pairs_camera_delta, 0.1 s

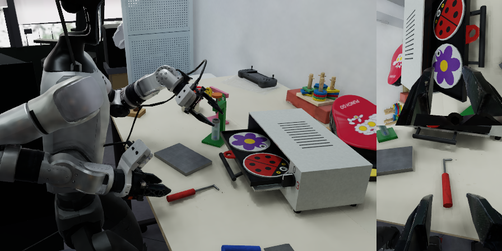R -59 136 787, 77 18 61, 52 36 -77, 41. L 72 -22 932, 74 66 -12, -63 75 20, 35. Camera 510, 0 -91 -42

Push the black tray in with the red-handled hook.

R: position x=+9 y=+11 z=+11 rotation rx=-0.2 ry=+0.0 rz=+0.2 grip=-1 | L: position x=-17 y=-16 z=+18 rotation rx=-0.9 ry=-3.4 rz=-5.1 grip=+25
